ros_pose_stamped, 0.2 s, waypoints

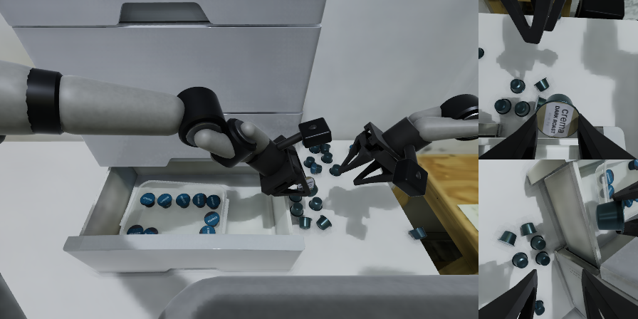R 369 -164 232, -1 54 -84, 28 81 52, 39. L 348 -64 225, -2 -72 -70, -100 -2 5, 34. Base. Camera 64 61 589, 70 0 -72, 0 -100 0
right_pose: {position: {x: 0.3691, y: -0.1638, z: 0.2315}, orientation: {x: -0.135, y: -0.949, z: -0.280, w: 0.044}}
right_gripper: {position: 0.0390}
left_pose: {position: {x: 0.3484, y: -0.0640, z: 0.2252}, orientation: {x: 0.666, y: -0.636, z: 0.263, w: 0.289}}
left_gripper: {position: 0.0343}
base: {forward: 0.0000, left: 0.0000, turn_left: 0.000}

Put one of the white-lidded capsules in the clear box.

right_pose: {position: {x: 0.3791, y: -0.1639, z: 0.2215}, orientation: {x: -0.174, y: -0.949, z: -0.258, w: 0.047}}
right_gripper: {position: 0.0426}
left_pose: {position: {x: 0.3485, y: -0.0340, z: 0.2252}, orientation: {x: 0.666, y: -0.636, z: 0.263, w: 0.289}}
left_gripper: {position: 0.0319}
